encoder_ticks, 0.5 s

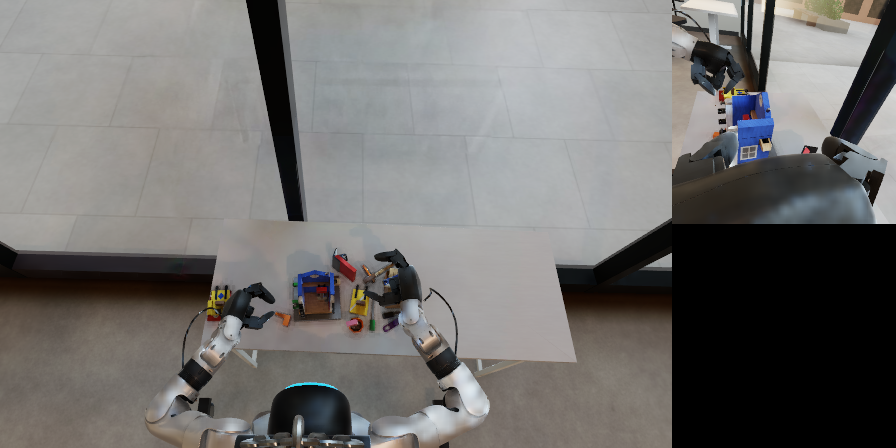R joints -32 -64 31 -14 55 27 -27, 359 -131 207, 32 90 -28, 94 -29 17, 77, tips -24 39 131, -28 126 125, -51 43 53. L joints -20 55 -33 -13 -32 31 18, 300 118 115, 9 -85 -52, 100 10 2, 19, tips 19 69 125, 15 90 124, 47 33 51. Camera 31 -30 1110, 45 -1 -89, 0 -100 2
1688,1318,2404,1894,2674,2352,1738,77,-24,39,131,-28,126,125,-51,43,53,1823,2672,1669,1895,1682,2402,2249,19,19,69,125,15,90,124,47,33,51

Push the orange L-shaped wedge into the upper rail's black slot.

1692,1318,2402,1891,2678,2351,1737,83,-23,40,131,-28,126,125,-51,43,53,1709,2636,1507,1989,1915,2436,2188,16,19,69,125,15,90,124,47,33,51
